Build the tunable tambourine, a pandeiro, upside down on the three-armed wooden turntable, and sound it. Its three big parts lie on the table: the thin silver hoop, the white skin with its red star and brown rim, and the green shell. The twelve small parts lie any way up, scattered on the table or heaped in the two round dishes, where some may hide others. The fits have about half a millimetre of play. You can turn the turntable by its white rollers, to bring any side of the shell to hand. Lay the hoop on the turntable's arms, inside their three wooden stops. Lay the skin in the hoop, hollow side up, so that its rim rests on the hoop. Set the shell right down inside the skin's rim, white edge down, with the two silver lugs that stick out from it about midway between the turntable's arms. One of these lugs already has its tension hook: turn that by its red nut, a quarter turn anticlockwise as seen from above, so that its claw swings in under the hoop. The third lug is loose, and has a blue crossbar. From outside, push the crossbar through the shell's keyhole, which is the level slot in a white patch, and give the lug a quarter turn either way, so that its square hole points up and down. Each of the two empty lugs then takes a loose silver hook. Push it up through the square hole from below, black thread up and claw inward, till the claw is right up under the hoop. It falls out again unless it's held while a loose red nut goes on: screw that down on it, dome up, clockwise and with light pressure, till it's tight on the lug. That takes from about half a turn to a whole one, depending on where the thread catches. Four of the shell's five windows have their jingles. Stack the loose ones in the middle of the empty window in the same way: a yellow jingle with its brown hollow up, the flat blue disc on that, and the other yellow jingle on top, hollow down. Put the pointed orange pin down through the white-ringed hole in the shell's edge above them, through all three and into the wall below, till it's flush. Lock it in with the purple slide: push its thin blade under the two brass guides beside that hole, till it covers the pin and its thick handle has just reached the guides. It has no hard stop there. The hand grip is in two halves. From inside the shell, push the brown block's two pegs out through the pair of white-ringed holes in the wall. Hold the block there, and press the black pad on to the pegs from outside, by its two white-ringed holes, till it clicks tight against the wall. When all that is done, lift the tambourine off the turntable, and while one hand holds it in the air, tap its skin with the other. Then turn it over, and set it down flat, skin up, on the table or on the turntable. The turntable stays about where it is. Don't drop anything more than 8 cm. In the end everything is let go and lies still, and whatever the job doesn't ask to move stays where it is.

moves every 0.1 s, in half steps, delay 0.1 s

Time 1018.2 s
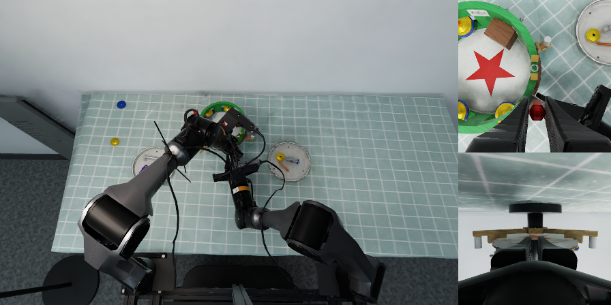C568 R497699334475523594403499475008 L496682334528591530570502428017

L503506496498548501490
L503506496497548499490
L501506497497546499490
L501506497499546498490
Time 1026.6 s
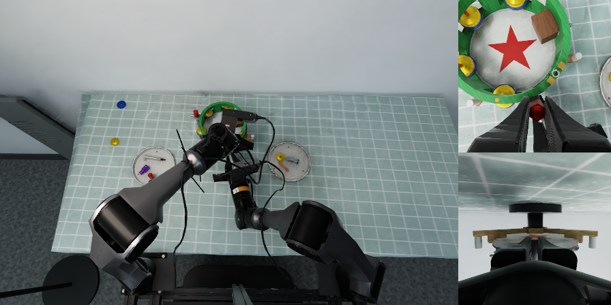C568 R497699333475522594403499475008 L496682334508591540598501479015

R499494503 L501502497500546500500
R499494503 L501502497500546500500
R498494501 L502502499500546500500
R498494501 L501504497500548500500
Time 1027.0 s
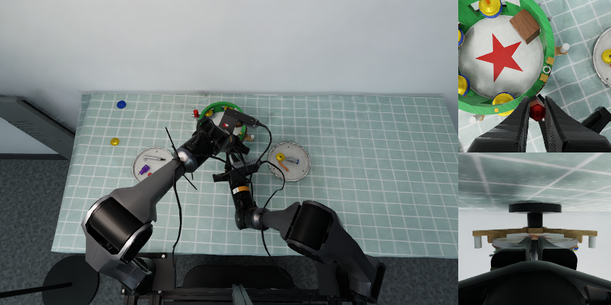C568 R497699333475523594403499475008 L496682334518591537589501454015

R498496501 L501504497500548500500
R498496501 L501504497500546500500
R499496503 L501504497500546500500
R499496503 L501502497498546501500
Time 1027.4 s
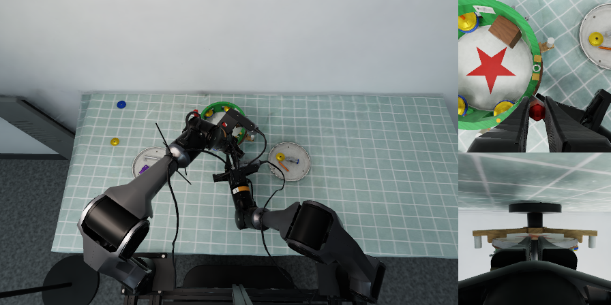C568 R497699333475523594403499475008 L496682334527591532574501433015

R498496501 L501502497498548501500
R498496501 L501502497498548501500
L501502497498548501500
L501502497497546499500
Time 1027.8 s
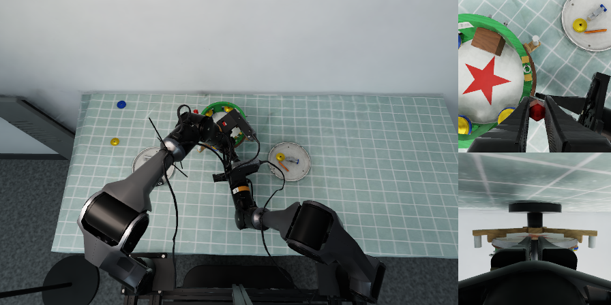C568 R497699333475523594403500474008 L496682333534591524554502416015

L501502497496546500500
L502502499497546499500
L502502499497546499500
L502502499498548501500
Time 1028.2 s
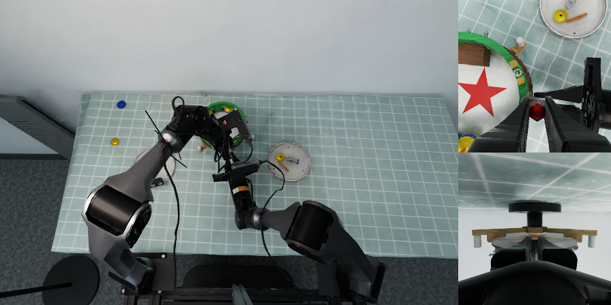C568 R496699333475522594403500474008 L497682333538591514531501405015

L502502499497532499500
L502502499497516499500
hold
hold
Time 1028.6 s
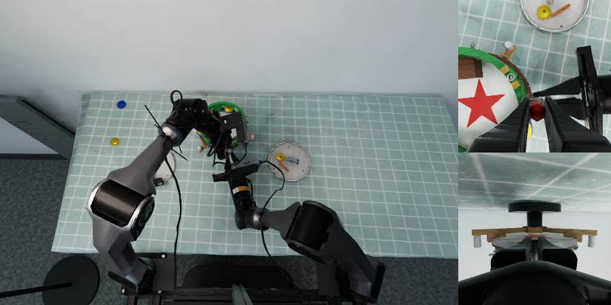C568 R496699333475522594403500474008 L497682333540592507514502401015

hold
hold
hold
hold
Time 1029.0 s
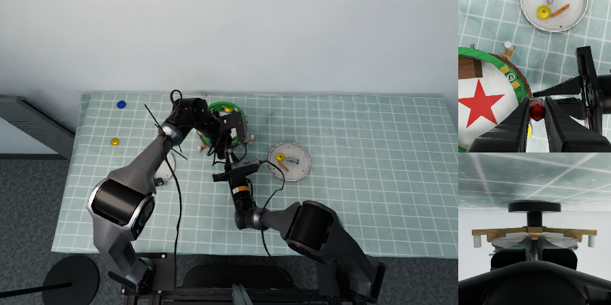C568 R496699333475522594403500474008 L497682333540591506514501401015

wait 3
R499504498
R500506496
R501506497
R502506499
R502506499 L500502500500500500514
